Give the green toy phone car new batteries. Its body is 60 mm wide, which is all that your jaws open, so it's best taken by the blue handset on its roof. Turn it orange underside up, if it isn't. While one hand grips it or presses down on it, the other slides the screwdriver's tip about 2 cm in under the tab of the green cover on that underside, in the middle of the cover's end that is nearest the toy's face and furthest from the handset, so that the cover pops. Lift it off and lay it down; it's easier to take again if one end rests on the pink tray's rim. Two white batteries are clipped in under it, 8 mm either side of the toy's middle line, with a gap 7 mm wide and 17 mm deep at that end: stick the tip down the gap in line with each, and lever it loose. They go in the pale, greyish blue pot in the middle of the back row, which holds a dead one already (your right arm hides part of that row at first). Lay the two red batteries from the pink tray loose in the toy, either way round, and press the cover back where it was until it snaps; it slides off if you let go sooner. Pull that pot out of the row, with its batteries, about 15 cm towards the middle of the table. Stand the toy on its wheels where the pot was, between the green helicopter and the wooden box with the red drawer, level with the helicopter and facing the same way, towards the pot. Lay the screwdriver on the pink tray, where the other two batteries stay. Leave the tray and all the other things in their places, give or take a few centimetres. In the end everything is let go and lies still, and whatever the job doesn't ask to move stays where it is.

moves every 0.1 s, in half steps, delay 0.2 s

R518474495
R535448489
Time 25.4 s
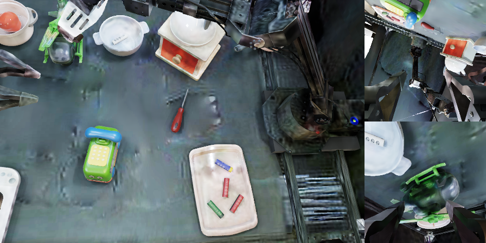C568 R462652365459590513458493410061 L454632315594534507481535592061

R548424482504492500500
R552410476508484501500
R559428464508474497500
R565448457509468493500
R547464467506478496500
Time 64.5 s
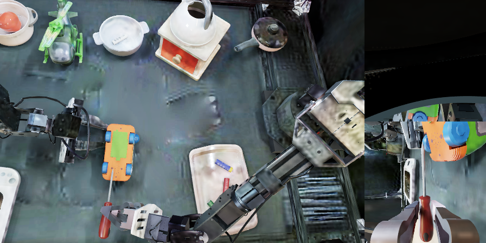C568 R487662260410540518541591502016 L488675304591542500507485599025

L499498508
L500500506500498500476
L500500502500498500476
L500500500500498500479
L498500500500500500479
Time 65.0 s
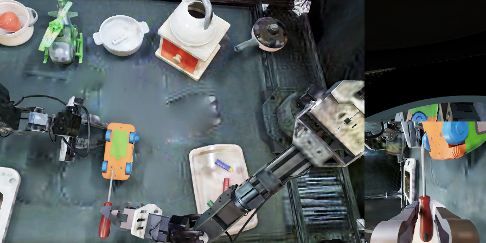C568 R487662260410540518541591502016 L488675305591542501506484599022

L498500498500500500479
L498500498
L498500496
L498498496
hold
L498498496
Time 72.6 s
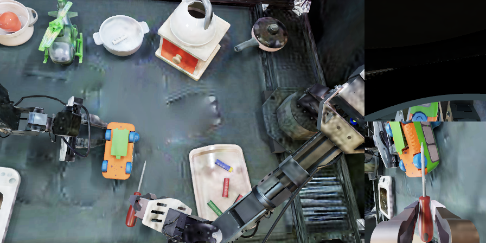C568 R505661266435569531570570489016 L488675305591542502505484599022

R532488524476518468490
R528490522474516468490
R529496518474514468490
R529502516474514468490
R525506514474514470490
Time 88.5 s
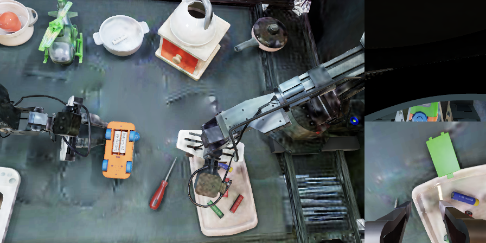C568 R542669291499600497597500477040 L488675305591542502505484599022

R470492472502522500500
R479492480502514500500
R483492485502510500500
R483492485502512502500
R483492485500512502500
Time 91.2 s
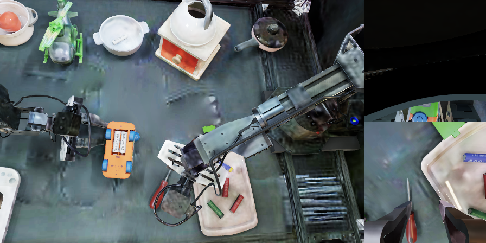C568 R534667283500600501589500455040 L488675305591542502505484599022

hold
R477506484
R456510471
R447522462500498498500
R451528464
R464524473
R475528480
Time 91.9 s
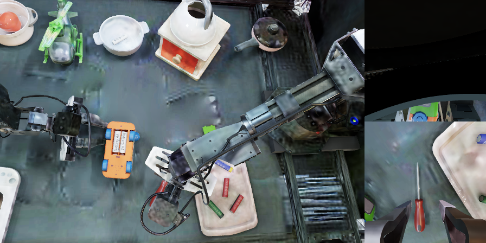C568 R524667277498600500590502456040 L488675305591542502505484599022

R481532485
R491538489
R498536496
R504534498
R504528500
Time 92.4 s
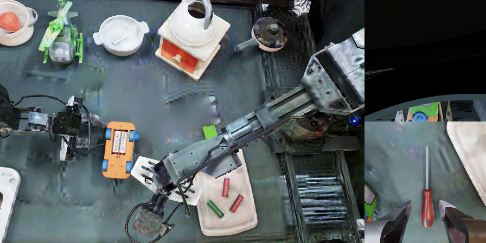C568 R519671274498600500590502456040 L488675305591542502505484599022

R506528500
R508530503
R508534503
R510536503
R512530505502500494500
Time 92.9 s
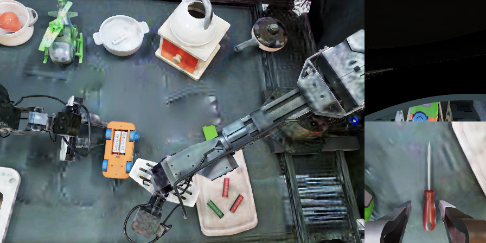C568 R519674273497600499590502456040 L488675305591542502505484599022

R514526505502500494500
R516522505502500494500
R514522505502500494483
R514522505502500494483
R516522505503500492491
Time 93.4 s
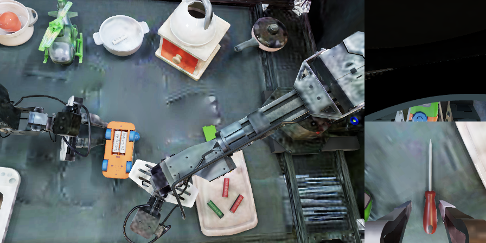C568 R518675273497600499590502456029 L488675305591542502505484599022

R512516505
R508508503
R504504500
hold
R502502500500500500476
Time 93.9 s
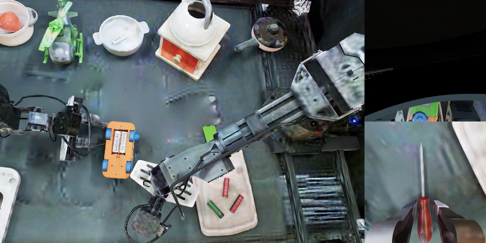C568 R520677274500600500590500456024 L488675305591542502505484599022

R502502500500500500476
R500500500500500500485
R500500500500500500485
R500500500500500500485
hold
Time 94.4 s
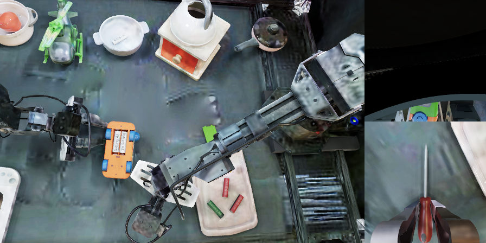C568 R520677274500600500590500456016 L488675305591542502505484599022

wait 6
R500468500
R500436500
R494420498491500511490
R481414493480502525490
R478424494474504532490
R482436499471504534490
R482440503471506538490
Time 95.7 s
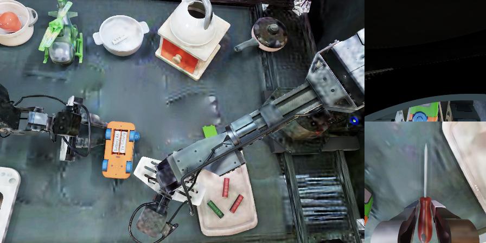C568 R521666273492599491590504456016 L488675305591542502505484599022

R482440501473506540490
R482440501473508540490
R482440501475508540490
R482440503477510542490
R480438502479510545490
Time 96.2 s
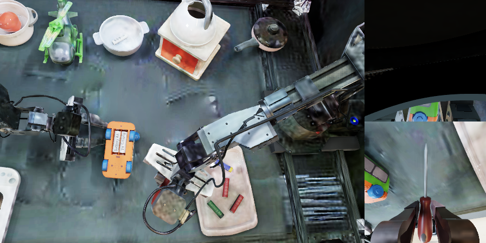C568 R519658272468591475586517452016 L488675305591542502505484599022

R480442500481510545490
R480442500481510545490
R478446498483510543490
R478446496485510543490
R474448494489512545490
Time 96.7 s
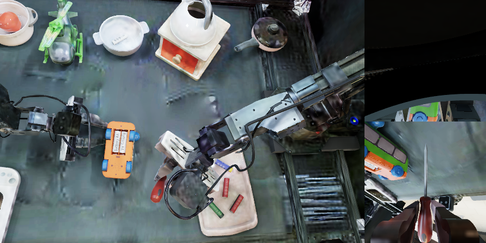C568 R515649273440573467574535443016 L488675305591542502505484599022

R475452490489506541490
R478462494496510532490
R472464496496516532490
R462466497493522536490
R452476498497526538490
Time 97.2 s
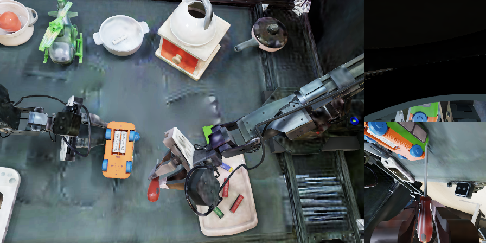C568 R510641272419550469557552437016 L488675305591542502505484599022

R448488496503524536490
R446492496505524536490
R444486492507524537490
R448484492509526537490
R454486493509526537490
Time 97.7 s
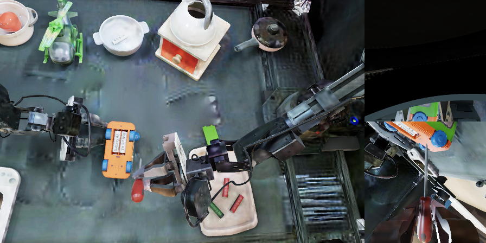C568 R500640272405528487530567432016 L488675305591542502505484599022

R457490491508524533490
R458492493506522527490
R462494493504518522490
R470494494503512516490
R479494492501508514490
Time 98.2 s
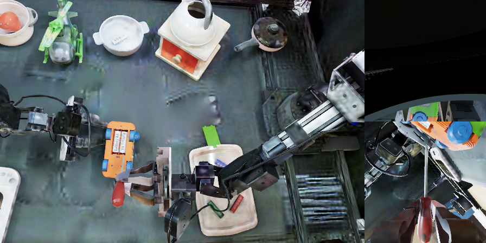C568 R493641271401512503507575435016 L488675305591542502505484599022

R484498493501506510490
R488500493501504510490
R489498491499504510490
R488498493499504510490
R490496493497502508490
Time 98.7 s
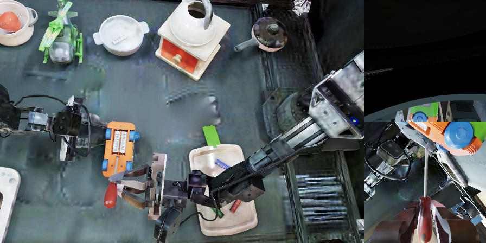C568 R490644271401507509500578437016 L488675305591542502505484599022

R493490491497500508490
R492486493496500506490
R493484491496500506490
R495484492496500506490
R495484492496498506490
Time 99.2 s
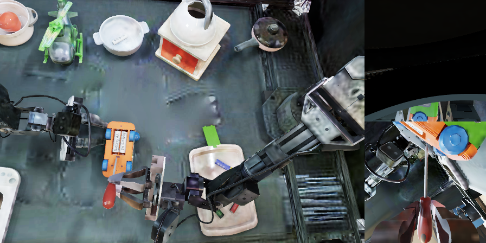C568 R490646271401505510498578438016 L488675305591542502505484599022

R496488494
R496490496
R498494498
hold
hold
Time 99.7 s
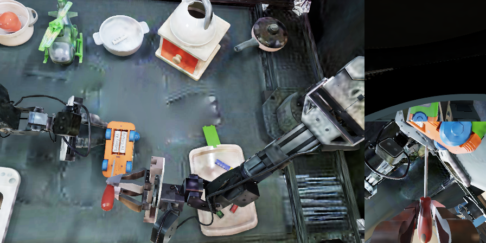C568 R489644270401503509497577436016 L488675305591542502505484599022

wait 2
R501494510488500501490
R503486518476500502490
R502480524470500504490
R501472534468500504490
R503470536466500503490
R505472536466500503490
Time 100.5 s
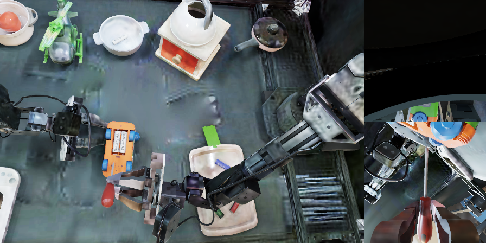C568 R489642271400503508496564423016 L488675305591542502505484599022

R504484528480500502490
R504498520494502500490
R505506514
R503508514
R503510516
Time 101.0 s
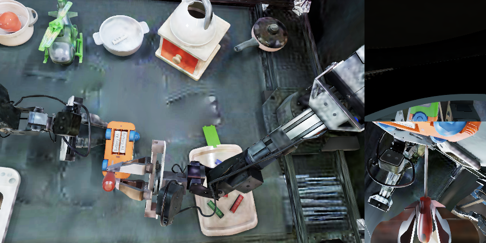C568 R489640275400502507495552415016 L488675305591542502505484599022

R503514518
R503518518
R503522516
R505522516
R503520514
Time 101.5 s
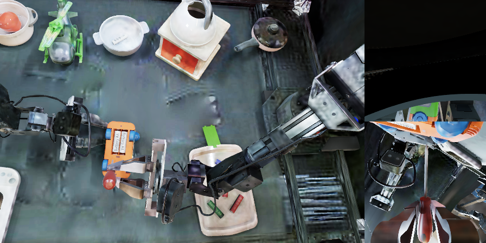C568 R489640276400501507495551414016 L488675305591542502505484599022

R503516514
R503514516
R503514518
R504514520
R505512518
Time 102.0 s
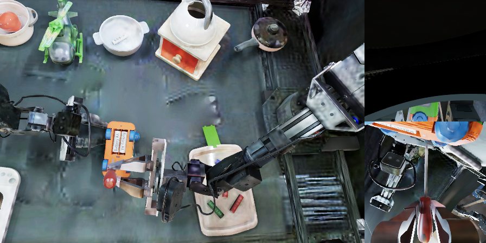C568 R489641276400501507495551414016 L488675305591542502505484599022

R503510518
R503508518
R503508518
R505508518
R505504516
